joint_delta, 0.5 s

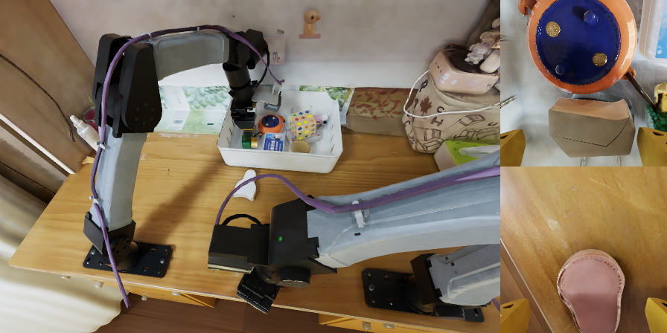R joints 92 92 54 -41 3 23, -1 -9 37, 6 18 -98, 93 -36 -1, 75. L joints -29 130 113 -62 2 62, 426 72 67, 16 -12 -98, -99 1 -16, 72. Camera -103 -35 543, 57 14 -81, 13 -99 -8

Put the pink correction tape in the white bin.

R498538480556510490501 L501378446434483376501
